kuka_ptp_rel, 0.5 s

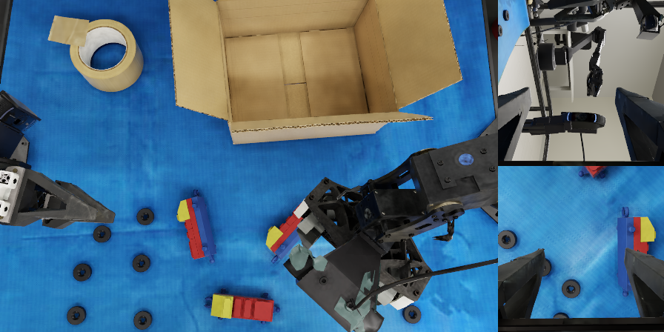R joints 13 -3 20 20 55 -42, -146 -101 166, -34 23 -91, 68 73 -7, 56. L joints -33 -28 81 -29 -56 -72, -89 188 199, -17 -99 0, -2 0 100, 56. Camera -135 11 681, 21 -2 -98, 1 -100 2

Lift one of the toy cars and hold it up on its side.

R: PTP_REL {A1 -3.05, A2 23.89, A3 -20.80, A4 -5.14, A5 18.39, A6 -1.61}
L: PTP_REL {A1 -0.06, A2 0.90, A3 -0.20, A4 -0.28, A5 -0.77, A6 -1.60}
